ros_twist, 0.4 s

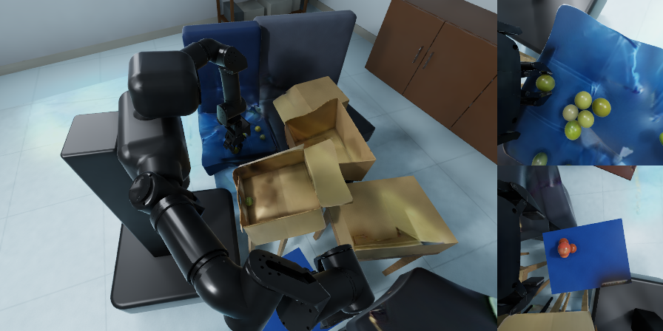R 352 -483 215, 0 0 -100, -3 100 0, 105. L 296 344 24, 0 0 -100, 93 37 0, 37. Camera 110 -566 1126, 17 57 -80, 96 -28 0

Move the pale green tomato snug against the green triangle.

right_twist: {linear: {x: 0.000, y: 0.000, z: 0.000}, angular: {x: 0.00, y: 0.00, z: 0.00}}
right_gripper: {position: 0.105}
left_twist: {linear: {x: 0.005, y: 0.024, z: 0.069}, angular: {x: 0.00, y: -0.01, z: -0.44}}
left_gripper: {position: 0.033}
